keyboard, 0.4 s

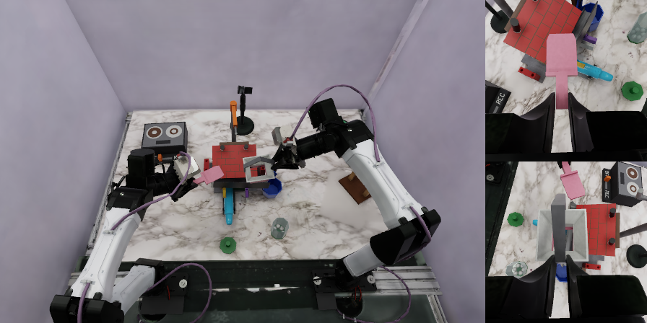R 101 649 430, -87 50 -4, -17 -22 96, 12. L -139 731 412, 73 47 50, 49 16 -86, 15. Camera 954, 1 83 56, 100 -2 0

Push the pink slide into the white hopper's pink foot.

R> x12 L> d16 r13 w6 i3 e12 j1 x15
